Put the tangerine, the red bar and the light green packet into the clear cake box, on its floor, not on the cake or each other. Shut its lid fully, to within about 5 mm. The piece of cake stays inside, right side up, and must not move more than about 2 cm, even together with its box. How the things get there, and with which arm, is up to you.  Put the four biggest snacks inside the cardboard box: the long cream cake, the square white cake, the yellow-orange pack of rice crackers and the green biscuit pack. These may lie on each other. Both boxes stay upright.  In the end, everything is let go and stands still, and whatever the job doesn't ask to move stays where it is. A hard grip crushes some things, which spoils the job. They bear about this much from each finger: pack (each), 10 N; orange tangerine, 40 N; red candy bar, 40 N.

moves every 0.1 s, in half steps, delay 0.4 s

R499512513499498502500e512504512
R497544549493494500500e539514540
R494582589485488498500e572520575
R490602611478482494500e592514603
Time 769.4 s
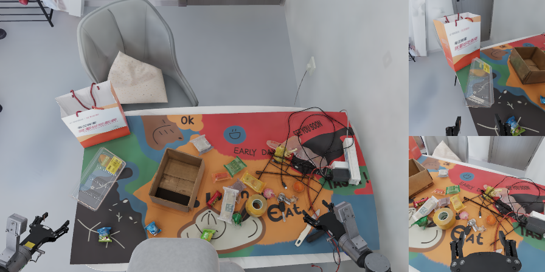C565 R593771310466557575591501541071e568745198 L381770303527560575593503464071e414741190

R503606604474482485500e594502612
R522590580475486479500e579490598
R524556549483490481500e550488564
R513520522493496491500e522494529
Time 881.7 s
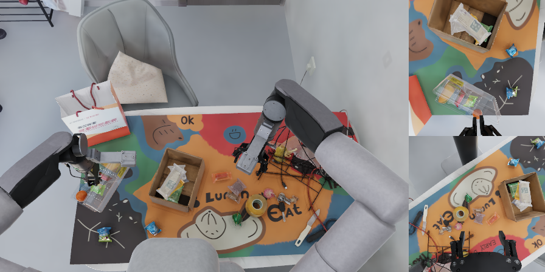C565 R534738334482594471416500554070e582649287 L414762333499600500505501400004e371676267

hold
L506510501500500500504
L511520502
L510518499
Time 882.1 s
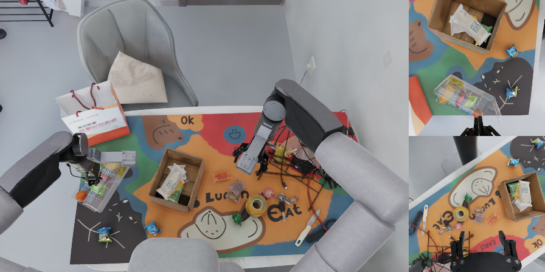C565 R534738334482594471416500554070e582649287 L415761333499600500505501400000e371676267

L510520499
L513524501
L512520500e507490511
L511518502e507490511
L509520505
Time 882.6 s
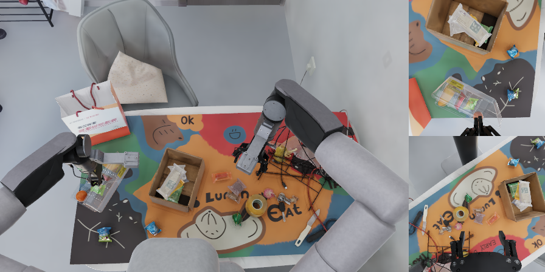C565 R534738334482594471416500554070e582649287 L416764334499600501505501400000e372677269

L509518501
L510520499
L512522503
L509518501
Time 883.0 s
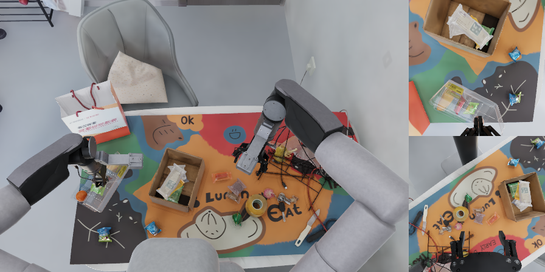C565 R534738334482594471416500554070e582649287 L418768334499600501504501400000e373676271

L509520501
L510524503
L509520501
L500518504
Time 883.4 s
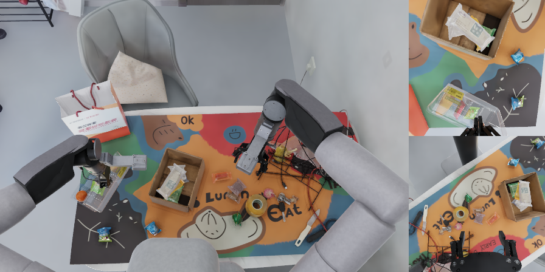C565 R534738334482594471416500554070e582649287 L420772335499600501504501400000e374677274

L494522510
L493518508
L489514507
L483514513
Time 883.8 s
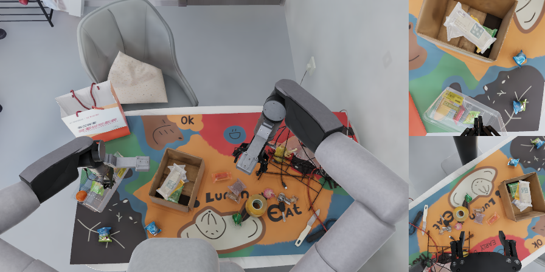C565 R534738334482594471416500554070e582649287 L422776335499600500504501400000e375679276

L484510511
L481508509
L477506512
L479504508
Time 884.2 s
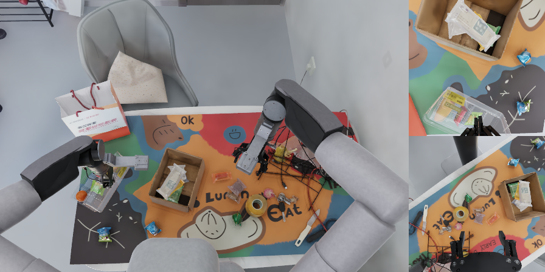C565 R534738334482594471416500554070e582649287 L420779337500600500504500400000e376680277

L479504508
L476504509
L479502508e493510491
L477502507e493510491
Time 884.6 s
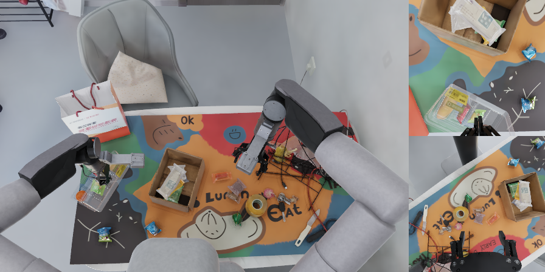C565 R534738334482594471416500554070e582649287 L416781340500600501504501400000e376680277

L478504510
L479502508
L479504508
L476508509
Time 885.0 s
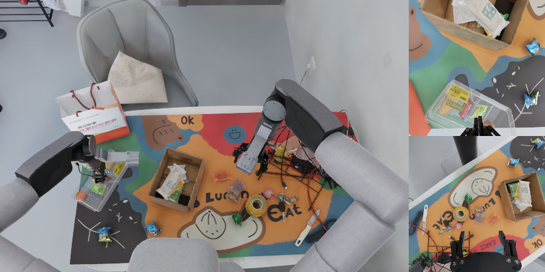C565 R534738334482594471416500554070e582649287 L413781341499600500504501400000e375681277

L480508507
L480508507
L476510509
L480508507
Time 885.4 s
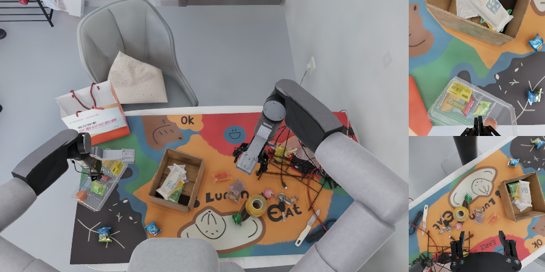C565 R534738334482594471416500554070e582649287 L409781344500600501504501400000e375682277

L482510508
L479514508
L483512506
L483514506
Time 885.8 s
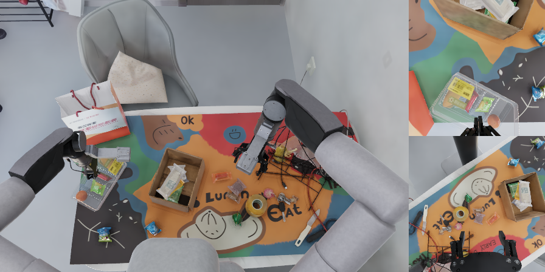C565 R534738334482594471416500554070e582649287 L405783345500600501505501400000e375683277

L482516510
L483514509
L484514507
L482518508
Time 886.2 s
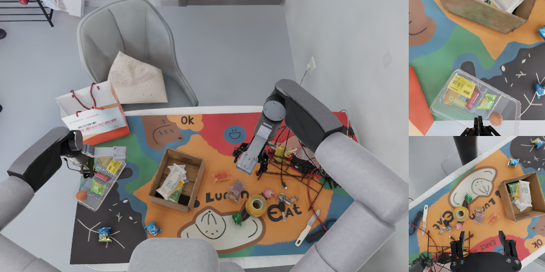C565 R534738334482594471416500554070e582649287 L401785347500600500505500400000e375683278

L485516505
L487518506
L486520508
L488518505
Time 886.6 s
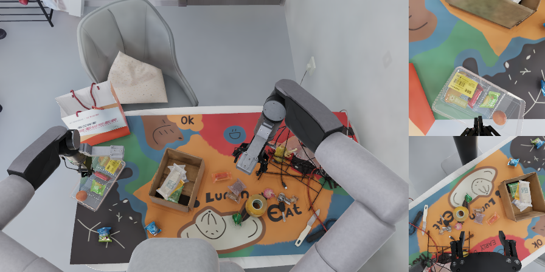C565 R534738334482594471416500554070e582649287 L398788349500600501504501400000e376685279

L489518503
L490522506
L491518504
L491520504
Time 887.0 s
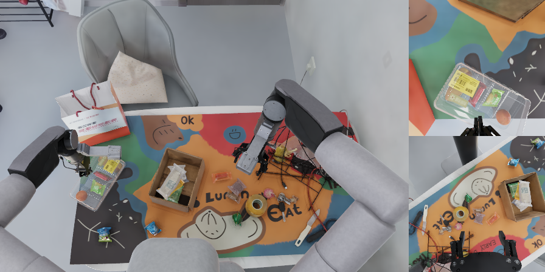C565 R534738334482594471416500554070e582649287 L395791350499600501504501400000e377686280

L490526506
L492522502
L496520500
L496520502
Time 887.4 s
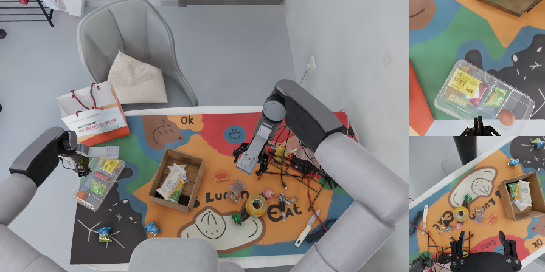C565 R534738334482594471416500554070e582649287 L393794351499600501505501400000e377688282

L499520502
L500516500e498516499
L502510501e498512496
L499508497
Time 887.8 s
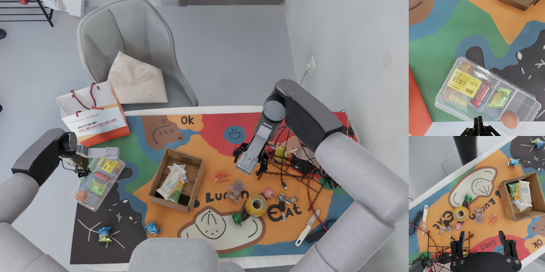C565 R534738334482594471416500554070e582649287 L392798352499600500505501400000e378690283

L499474495501500498540
L496440495501500498540
L470414496500498500540
L447406499502498501540
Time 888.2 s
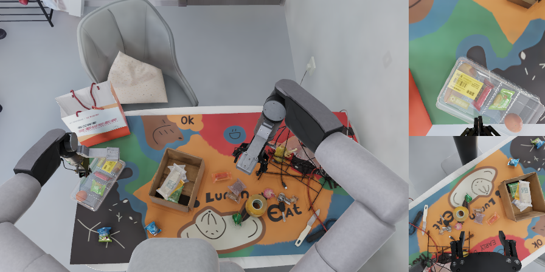C565 R534738334482594471416500554070e582649287 L392800353499600501504501400000e378691283

L427414494503498499529
L421420493503500499516
L429436495503498499505
L443450499
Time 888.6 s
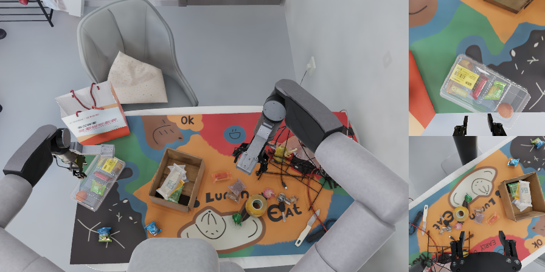C565 R534738334482594471416500554070e582649287 L388789351500600500504500400047e376687279

L469474498
L488490500e501488498
L500498500e503490502
L501496503
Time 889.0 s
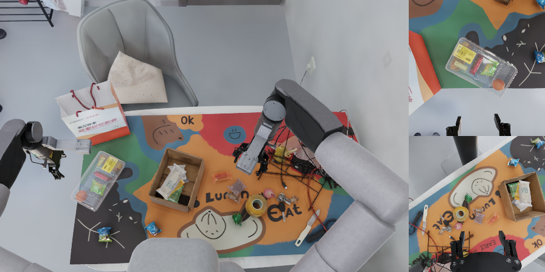C565 R534738334482594471416500554070e582649287 L375775349500600500504500400069e372683272

L501498503
L502498501
hold
hold
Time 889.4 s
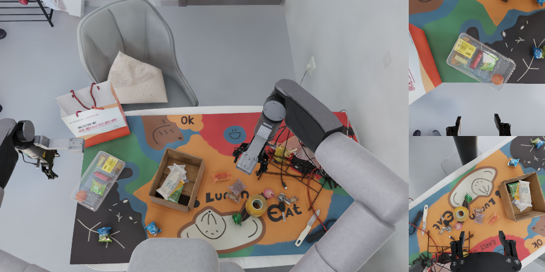C565 R534738334482594471416500554070e582649287 L372773349500600501505501400070e372682271

hold
hold
hold
hold
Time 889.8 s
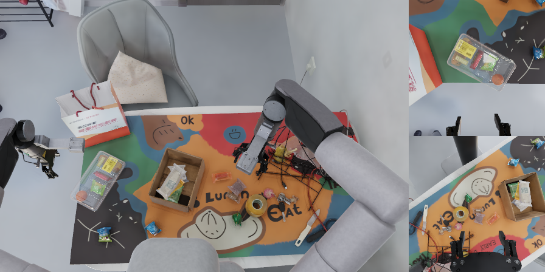C565 R534738334482594471416500554070e582649287 L372772349500600501505501400070e372682271

hold
hold
hold
hold
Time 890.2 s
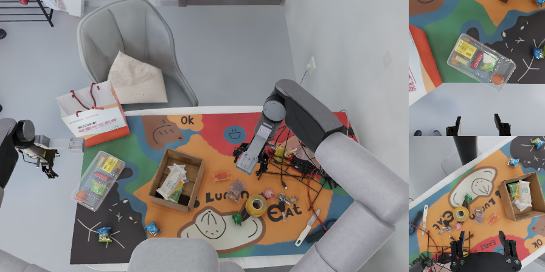C565 R534738334482594471416500554070e582649287 L372772349500600501505501400070e372682271

hold
hold
hold
hold
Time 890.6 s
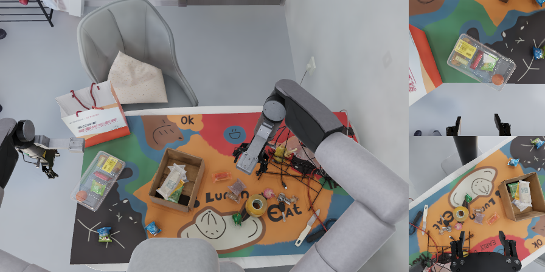C565 R534738334482594471416500554070e582649287 L372772349500600501505501400070e372682271

done
